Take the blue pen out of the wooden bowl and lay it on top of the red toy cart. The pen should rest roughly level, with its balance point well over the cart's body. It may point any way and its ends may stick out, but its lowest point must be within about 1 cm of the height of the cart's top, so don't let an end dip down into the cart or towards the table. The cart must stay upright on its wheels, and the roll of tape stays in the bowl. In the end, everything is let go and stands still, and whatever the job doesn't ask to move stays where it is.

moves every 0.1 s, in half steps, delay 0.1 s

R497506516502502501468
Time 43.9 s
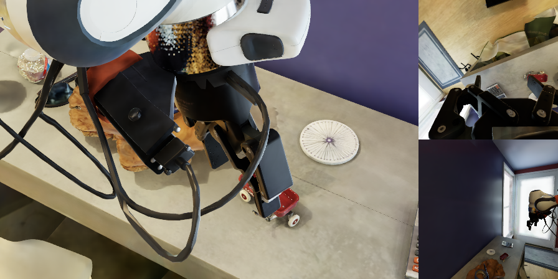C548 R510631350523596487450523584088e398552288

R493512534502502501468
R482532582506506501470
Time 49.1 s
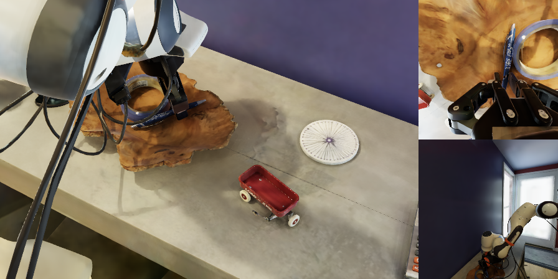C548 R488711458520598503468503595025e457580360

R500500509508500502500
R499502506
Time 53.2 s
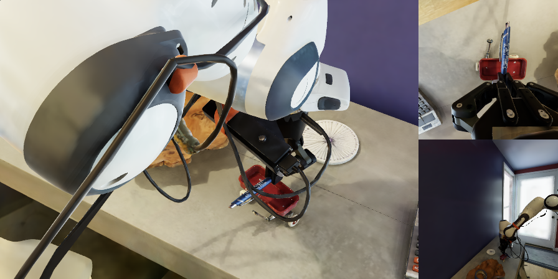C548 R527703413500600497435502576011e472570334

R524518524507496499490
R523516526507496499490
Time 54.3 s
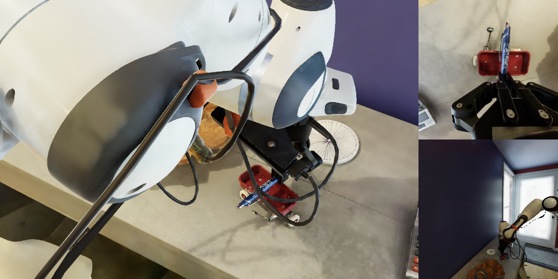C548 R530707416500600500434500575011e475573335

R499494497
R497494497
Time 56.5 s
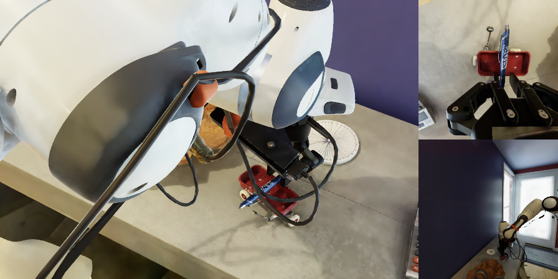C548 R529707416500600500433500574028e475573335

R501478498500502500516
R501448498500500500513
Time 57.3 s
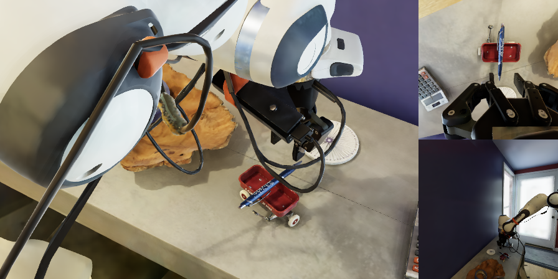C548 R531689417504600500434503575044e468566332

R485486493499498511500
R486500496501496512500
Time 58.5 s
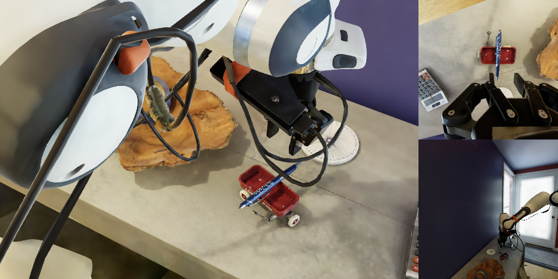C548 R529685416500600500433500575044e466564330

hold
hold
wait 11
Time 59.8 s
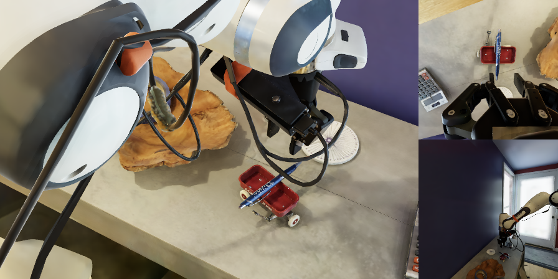C548 R530685416500600500433500575044e466564330

hold
hold
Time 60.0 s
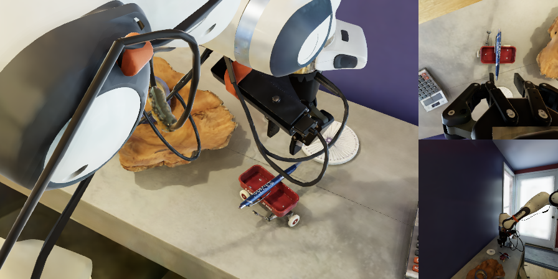C548 R530685416500600500433500575044e466564331

done
